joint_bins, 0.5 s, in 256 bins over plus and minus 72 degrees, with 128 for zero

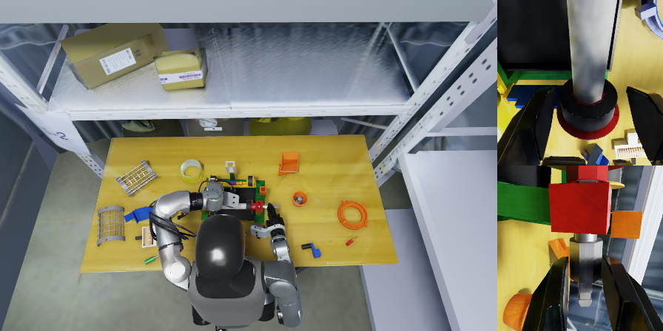R joints 14 -10 6 -40 -84 -4 26, 261 -140 118, 95 17 -28, 26 9 96, 22. L joints -108 38 -92 -9 -35 77 -58, 269 79 98, 1 13 -99, -100 6 0, 55. Camera -82 -38 1116, 46 -2 -89, 0 -100 2

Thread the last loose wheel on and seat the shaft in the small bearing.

127 128 130 128 127 128 130 0 128 128 128 128 128 128 128 169
